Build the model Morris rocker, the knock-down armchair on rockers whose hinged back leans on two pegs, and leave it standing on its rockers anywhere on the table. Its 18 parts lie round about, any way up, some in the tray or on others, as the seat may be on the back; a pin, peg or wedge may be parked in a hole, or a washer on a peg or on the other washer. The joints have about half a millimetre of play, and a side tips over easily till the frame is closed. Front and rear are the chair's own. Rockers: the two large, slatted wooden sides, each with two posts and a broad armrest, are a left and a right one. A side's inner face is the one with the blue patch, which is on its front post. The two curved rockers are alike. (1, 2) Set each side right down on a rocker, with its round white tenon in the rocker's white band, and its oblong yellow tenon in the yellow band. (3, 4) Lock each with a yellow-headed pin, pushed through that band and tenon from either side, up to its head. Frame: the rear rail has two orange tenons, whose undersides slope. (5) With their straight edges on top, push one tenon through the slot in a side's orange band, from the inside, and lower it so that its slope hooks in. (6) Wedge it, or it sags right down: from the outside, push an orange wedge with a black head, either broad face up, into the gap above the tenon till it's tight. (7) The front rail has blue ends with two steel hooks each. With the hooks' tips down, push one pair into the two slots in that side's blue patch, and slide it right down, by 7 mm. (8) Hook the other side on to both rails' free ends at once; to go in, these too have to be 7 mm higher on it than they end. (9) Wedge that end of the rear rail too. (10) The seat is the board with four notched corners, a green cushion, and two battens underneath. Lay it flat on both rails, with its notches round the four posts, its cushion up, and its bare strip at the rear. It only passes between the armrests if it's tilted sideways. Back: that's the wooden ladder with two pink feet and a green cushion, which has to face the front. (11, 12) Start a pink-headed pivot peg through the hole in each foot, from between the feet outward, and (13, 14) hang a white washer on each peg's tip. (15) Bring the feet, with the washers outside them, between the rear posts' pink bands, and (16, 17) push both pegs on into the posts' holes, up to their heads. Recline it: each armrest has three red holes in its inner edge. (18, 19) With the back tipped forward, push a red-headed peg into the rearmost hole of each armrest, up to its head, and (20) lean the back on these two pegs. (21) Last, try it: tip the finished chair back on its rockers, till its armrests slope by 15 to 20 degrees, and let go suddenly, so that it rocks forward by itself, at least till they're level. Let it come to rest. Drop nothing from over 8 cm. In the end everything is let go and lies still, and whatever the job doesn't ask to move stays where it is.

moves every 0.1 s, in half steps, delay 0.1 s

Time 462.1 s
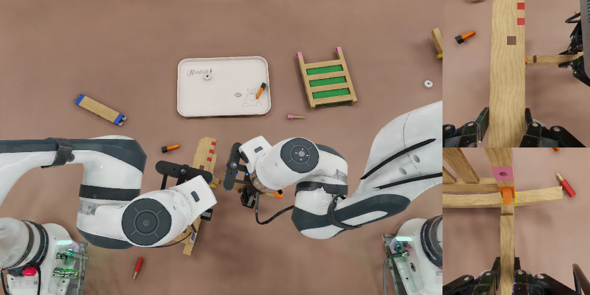C570 R510742307474596507523499597017e602596282 L476716290507596526597499475044e371589262

R506498500 L490504504
R506498500 L490504504
R506498498 L492504502
R502496498
R498494498
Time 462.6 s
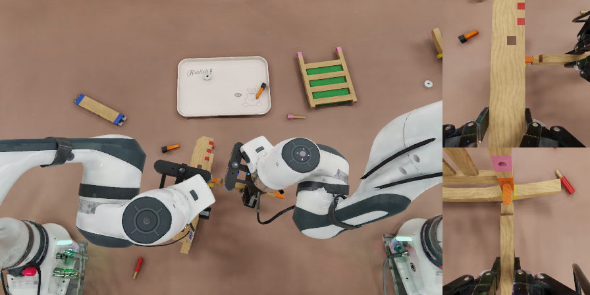C570 R512742307475597507524499597017e602596282 L475716291506596526597501475044e371589263

R498492498
R498492498
R498494498
R500500498e500500500
R504506498e496502502
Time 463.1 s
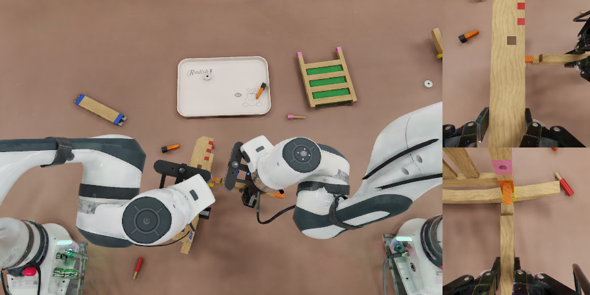C570 R511741307474596507524499597017e602596282 L475716291506596526597500476044e371589263

R504510500e494504504
R504510500e494504504
R500508502
R498506502
R498506502
